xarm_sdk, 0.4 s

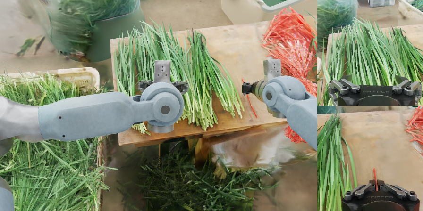R 729 -162 28, 56 16 -81, 28 -96 0, 5. L 615 111 131, 65 11 -75, 17 -99 0, 99. Camera 125 20 913, 46 10 -88, 21 -98 0
right.set_servo_cartesian([729.0, -162.4, 27.6, 180.0, -35.8, 16.3])
right.set_gripper_position(41)
left.set_servo_cartesian([614.7, 110.7, 131.2, 179.8, -41.4, 9.9])
left.set_gripper_position(811)

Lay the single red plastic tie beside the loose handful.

right.set_servo_cartesian([727.3, -156.0, 13.9, 179.9, -35.4, 16.4])
right.set_gripper_position(0)
left.set_servo_cartesian([590.0, 139.4, 138.5, 179.9, -42.0, 8.4])
left.set_gripper_position(813)
